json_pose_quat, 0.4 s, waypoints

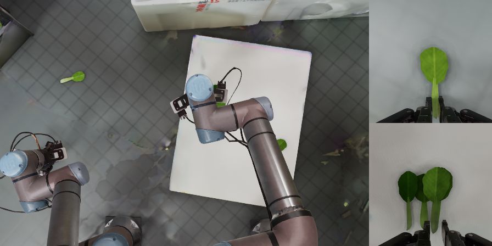R 518 -9 95, 0 0 -100, -100 7 0, 20. L 293 547 25, -1 0 -100, 97 -24 -1, 11. Camera 381 -3 1340, 4 4 -100, 2 -100 -4
{"right": {"position": [0.518, -0.009, 0.095], "rotation": [0.002, 0.681, -0.733, -0.001], "gripper": 0.020}, "left": {"position": [0.293, 0.547, 0.025], "rotation": [0.001, -0.787, -0.617, 0.003], "gripper": 0.011}}

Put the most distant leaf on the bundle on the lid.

{"right": {"position": [0.518, -0.009, 0.124], "rotation": [0.002, 0.777, -0.630, -0.001], "gripper": 0.061}, "left": {"position": [0.293, 0.548, 0.056], "rotation": [0.000, -0.893, -0.451, 0.002], "gripper": 0.000}}
